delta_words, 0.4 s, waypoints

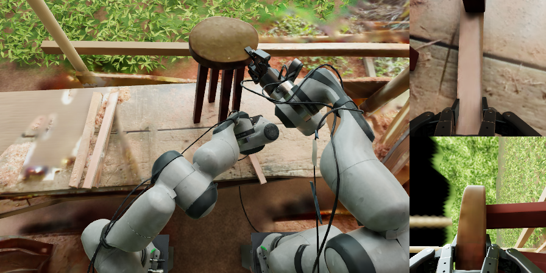R 160 669 620, -55 -1 84, 0 100 1, 42. L 235 1187 518, -11 94 32, 95 1 30, 37. Camera 1206, 1 91 41, 100 -1 0

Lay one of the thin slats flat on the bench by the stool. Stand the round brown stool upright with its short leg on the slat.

R down 3 away 1 tipnear 1 open 48 L left 1 down 2 tipaway 0 open 33
